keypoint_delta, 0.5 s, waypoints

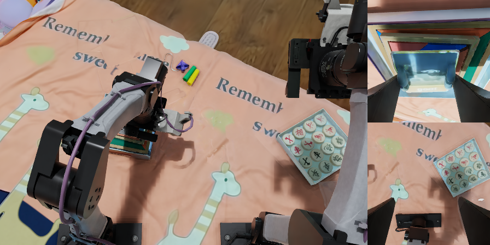R 260 554 272, 1 89 46, 100 -1 -1, 87. L -129 829 307, -6 100 7, -22 6 -97, 70. Camera 879, 2 94 34, 100 -2 0

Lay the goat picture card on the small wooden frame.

R500500500500500500500500500 L500510501499498497498504489
